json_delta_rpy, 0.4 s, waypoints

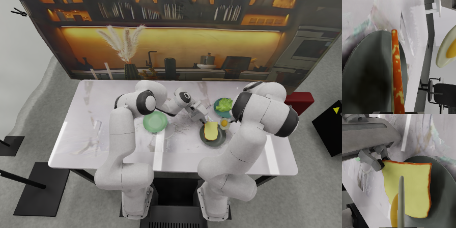R 401 -350 145, -19 76 -62, 15 -60 -78, 4. L 428 -194 78, -66 -64 -40, -28 -28 92, 8. Camera -199 -8 1183, 53 3 -85, 2 -100 -2

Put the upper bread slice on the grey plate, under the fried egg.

{"right": {"position": {"x": -0.2, "y": -0.9, "z": -0.6}, "rotation": {"roll": 0.3, "pitch": -0.2, "yaw": -0.2}, "grip": 0.01}, "left": {"position": {"x": 0.2, "y": 0.9, "z": 1.0}, "rotation": {"roll": -0.3, "pitch": 0.4, "yaw": 0.3}, "grip": 0.64}}
